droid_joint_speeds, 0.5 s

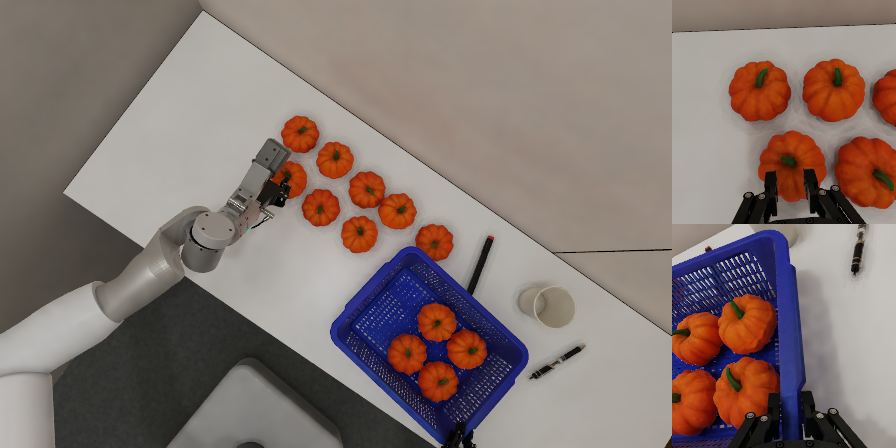R joints -4 23 -1 -122 65 45 -32, 463 -223 92, 78 19 -59, -6 -92 -38, 17. L joints -64 53 59 -76 -98 46 36, 622 383 116, 61 9 -79, 10 -99 -4, 23. Camera 566 191 1012, 6 5 -100, 63 -78 0

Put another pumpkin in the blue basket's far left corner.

[0.00, 0.00, 0.00, 0.00, 0.00, 0.00, 0.00, 1.00, 0.04, -0.14, 0.09, 0.20, 0.19, -0.16, -0.09, 0.67]
